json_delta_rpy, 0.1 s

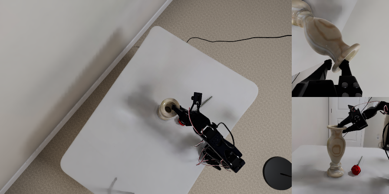R 249 -5 195, 83 -6 -56, 50 52 69, 12. Camera 261 136 975, 12 -12 -99, -74 -68 0

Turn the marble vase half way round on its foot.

{"arm": {"position": {"x": -0.5, "y": 1.7, "z": 0.9}, "rotation": {"roll": 3.0, "pitch": 2.5, "yaw": -1.9}, "grip": 0.05}}
